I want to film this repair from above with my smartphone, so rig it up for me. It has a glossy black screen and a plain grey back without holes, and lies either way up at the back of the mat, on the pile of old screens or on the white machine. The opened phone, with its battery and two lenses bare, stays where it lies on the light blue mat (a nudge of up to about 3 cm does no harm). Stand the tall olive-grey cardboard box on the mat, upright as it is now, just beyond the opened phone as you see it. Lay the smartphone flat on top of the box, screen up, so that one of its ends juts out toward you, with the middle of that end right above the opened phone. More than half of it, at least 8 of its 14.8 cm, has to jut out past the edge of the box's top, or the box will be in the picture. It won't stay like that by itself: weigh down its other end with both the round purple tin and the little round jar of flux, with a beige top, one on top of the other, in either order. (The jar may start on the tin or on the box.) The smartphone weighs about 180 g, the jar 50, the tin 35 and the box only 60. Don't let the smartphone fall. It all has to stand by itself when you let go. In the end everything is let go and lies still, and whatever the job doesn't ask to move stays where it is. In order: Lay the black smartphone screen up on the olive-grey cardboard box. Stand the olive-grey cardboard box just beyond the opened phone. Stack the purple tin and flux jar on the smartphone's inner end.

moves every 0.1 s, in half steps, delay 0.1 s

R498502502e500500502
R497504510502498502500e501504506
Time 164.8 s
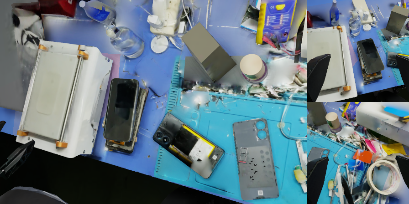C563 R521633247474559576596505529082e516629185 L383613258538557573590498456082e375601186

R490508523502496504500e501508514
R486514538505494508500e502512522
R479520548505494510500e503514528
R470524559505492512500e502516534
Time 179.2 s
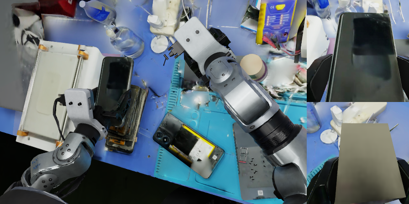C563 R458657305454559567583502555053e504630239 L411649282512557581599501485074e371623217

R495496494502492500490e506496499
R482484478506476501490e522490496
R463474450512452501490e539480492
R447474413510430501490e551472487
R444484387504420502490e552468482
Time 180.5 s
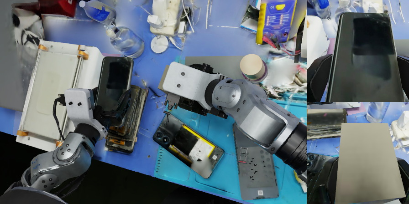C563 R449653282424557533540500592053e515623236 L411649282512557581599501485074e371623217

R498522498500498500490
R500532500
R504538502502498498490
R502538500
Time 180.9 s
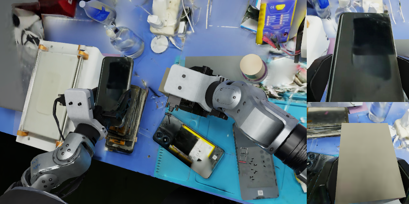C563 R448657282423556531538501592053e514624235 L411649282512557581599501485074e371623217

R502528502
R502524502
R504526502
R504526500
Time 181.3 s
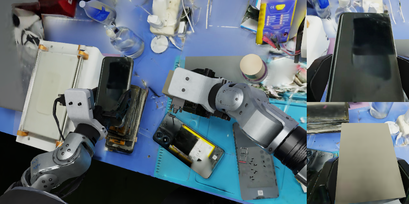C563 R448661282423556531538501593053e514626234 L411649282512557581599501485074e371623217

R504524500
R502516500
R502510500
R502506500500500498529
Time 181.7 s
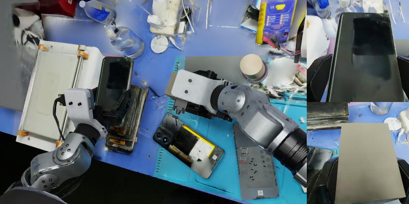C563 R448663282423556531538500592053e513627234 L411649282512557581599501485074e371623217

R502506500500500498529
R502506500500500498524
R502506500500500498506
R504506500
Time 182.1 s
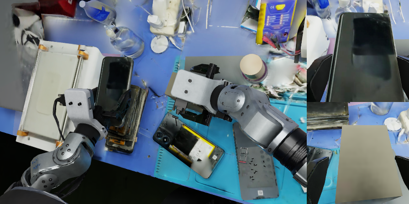C563 R448663282423556531538500593081e513627234 L411649282512557581599501485074e371623217

R502504500
hold
R508488497
R514474495
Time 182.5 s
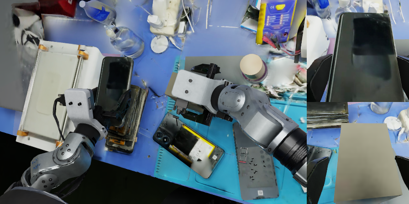C563 R449663282424557531538500592081e514626233 L411649282512557581599501485074e371623217

R525448487
R530428483
R530440483499508506500
R524464483499516506500
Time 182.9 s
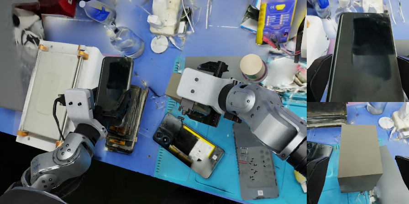C563 R456654279425557534541500591081e519622230 L411649282512557581599501485074e371623217

R523480488499520508500
R523484490501520506500
R525488491501522506500
R527492493500524504500
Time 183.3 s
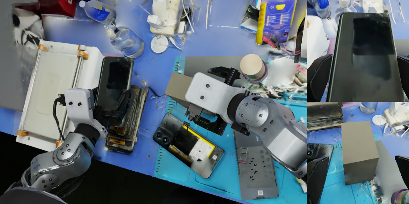C563 R460653277428556542551501586081e523621225 L411649282512557581599501485074e371623217

R529494493498524504500
R521494494500518504500
R524498495500520504500
R526500497500522504500
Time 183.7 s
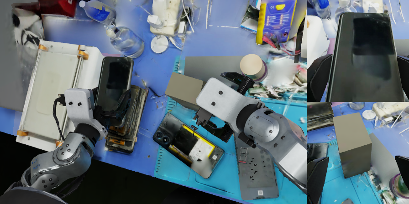C563 R465654276434555551562502579081e525621219 L411649282512557581599501485074e371623217

R530502497500524504500
R524500497500520504500
R524502499500518504500
R524506503500520502500
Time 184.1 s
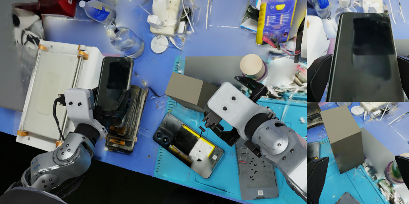C563 R470655275440554559572503570081e526621214 L411649282512557581599501485074e371623217

R528512503498522502500
R528512503498522502500
R518508500498514502500
R517510504498512502500
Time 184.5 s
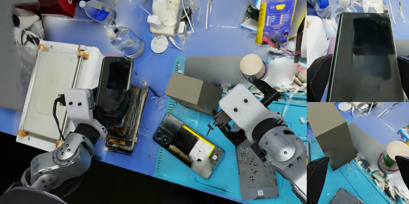C563 R474657276447555565579504561081e526622211 L411649282512557581599501485074e371623217

R519518508498512500500
R525524509498516500500
R525526509498516498500
R525528507498514498500
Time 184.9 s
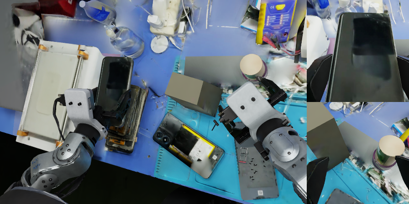C563 R477660277452555569584505554081e525623210 L411649282512557581599501485074e371623217

R525528507498514496500
R521522504498510496500
R515520506498508498500
R513522507498506498500
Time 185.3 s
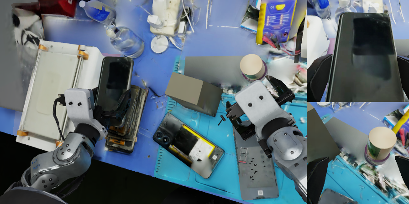C563 R480664279457556571587505549081e524625210 L411649282512557581599501485074e371623217

R513524509498506496500
R513520509
R511520507500504496500
R509518505
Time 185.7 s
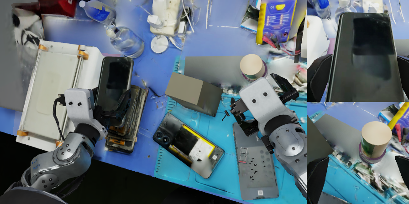C563 R482667281460557572589504546081e523627210 L411649282512557581599501485074e371623217

R509516505500504498500
R509514505
R506512503
R506512503498502498500
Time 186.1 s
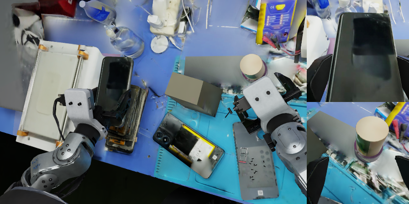C563 R483670282462557573590503544081e523628211 L411649282512557581599501485074e371623217

R504510504
R504510502
R506510501
R504510502500502498500
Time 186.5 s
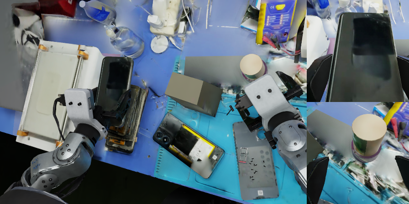C563 R484671282463558573590503543081e522628211 L411649282512557581599501485074e371623217

R502508502
R502508502
R506510503
R504510504498502498500
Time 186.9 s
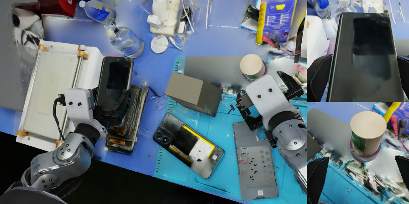C563 R485672283464558573590503543081e522629211 L411649282512557581599501485074e371623217

R504508502
R504510502
R504510502
R504508502
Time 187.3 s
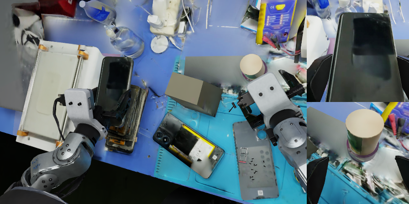C563 R485673284465558573591503542081e521630212 L411649282512557581599501485074e371623217

R502504500
hold
hold
hold
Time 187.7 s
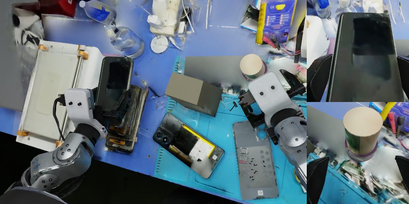C563 R485674284465558573591503542081e521630212 L411649282512557581599501485074e371623218

L514496499
L528494497500502500490
L557494488498508500490
L572500478494510503490
L576502476494510503490
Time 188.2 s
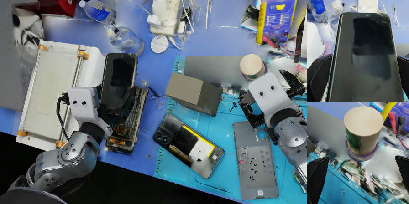C563 R485674284465558573591503542081e521630212 L419646283514554583599501483074e374627223

L575512470492514503490
L575516468494516503490
L575514470496518502490
L550508479498512504490
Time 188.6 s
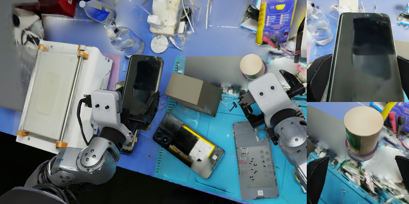C563 R485674284465558573591503542081e521630212 L433647279521555581597498476074e381634231

L538510482500512504490
L536512482500512504490
L541510484502514500490
L535510486502512502490
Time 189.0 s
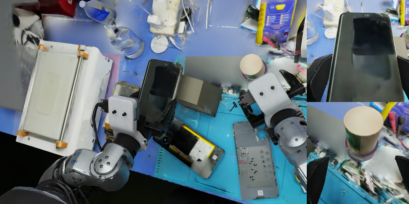C563 R485674284465558573591503542081e521630212 L440648276526555579595498470074e386638233

L527508489502510502490
L523508490502510502490
L515504494502506502490
L515504494502506502490
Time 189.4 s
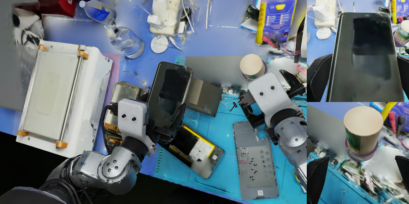C563 R485674284465559573591503542081e521630212 L443649275529555579594499467074e389640233

L517506492500508500490
L519506492502508500490
L521506490500508500490
L515506492500508502490
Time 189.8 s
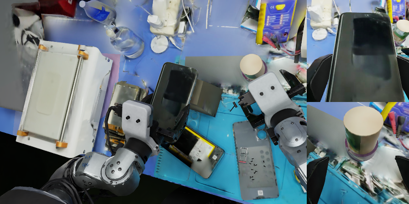C563 R485674284465559573591502542081e521630212 L445649274531554578593498464074e390641233

L510504495500506502490
L506502497e506506495
L506500497
L504500498
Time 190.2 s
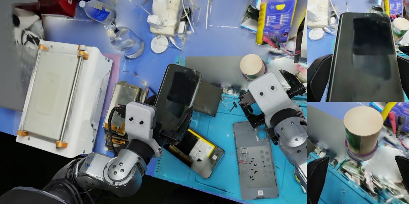C563 R485674284465559573591502542081e521630212 L446650273532554578593498463074e390641233

hold
L504500498
L504500498
L504500498
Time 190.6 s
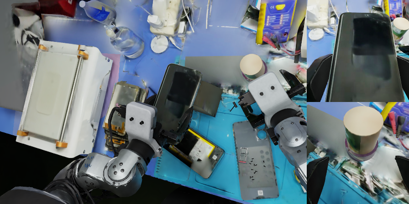C563 R485674284465559573591502542081e521630212 L446650273532554578593499462074e391642232

hold
hold
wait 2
L500506500
L500512500
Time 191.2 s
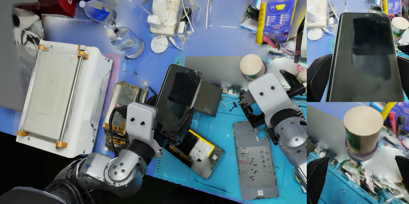C563 R485674284465559573591502542081e521630212 L446650273533554578592499462074e391642232

L500514500
L498516500
L500516500
L498516500
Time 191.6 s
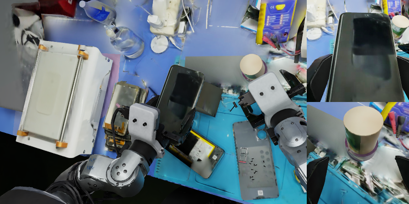C563 R485674284465559573591502542081e521630212 L446652273533554578592499461074e391642231

L498514502
L498510500
L498506500
L498504500
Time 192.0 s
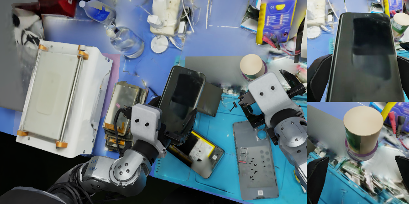C563 R485674284465559573591502542081e521630212 L446654273533554578592499461074e390643229

L498504500
hold
hold
hold
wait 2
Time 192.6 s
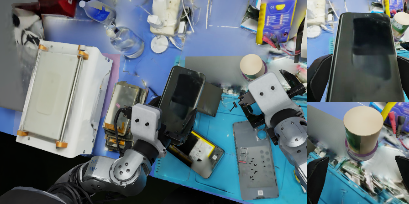C563 R485674284465559573591502542081e521630213 L446654273533554578592499462074e390643229

hold
R497506508
R492512519
R496514519
R496518517
R494520519
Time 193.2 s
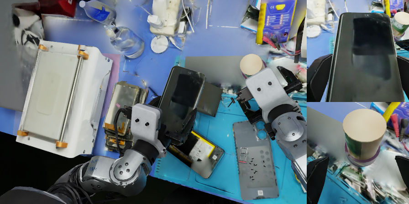C563 R484676287464558573591503542081e519632215 L446654273533554578592499462074e390643229

R491520525
R496516517
R496518517
R492518519
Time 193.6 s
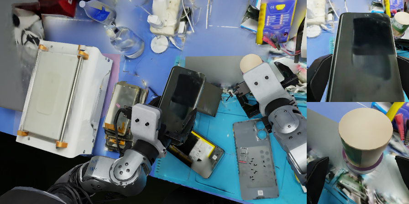C563 R483679290465559573591503542081e516634218 L446654273533554578592499462074e390643229

R490520523
R492522521
R492520521
R495514513
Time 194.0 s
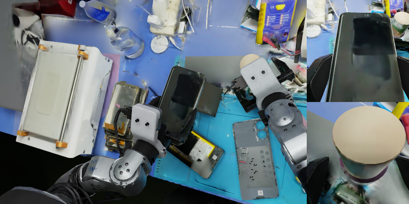C563 R481682294465558573591503542081e514635221 L446654273533554578592499462074e390643229

R499506506
R498502502502500498460
R496500502500500498460
R498500502500500498460
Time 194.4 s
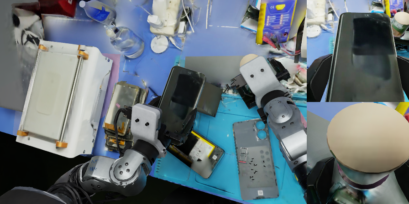C563 R481683294465558573591502542052e513636222 L446654273533554578592499462074e390643229

R498500500500500498460
R498500500500500500460
R498500500500500500460
R498484500
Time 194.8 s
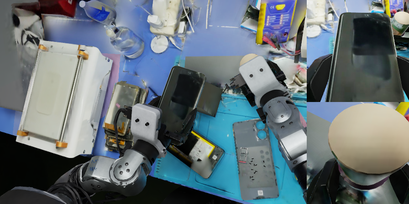C563 R481683294465558573591502541052e513635222 L446654273533554578592499462074e390643229

R498466500
R496430500
R494400505
R477378506500494504490
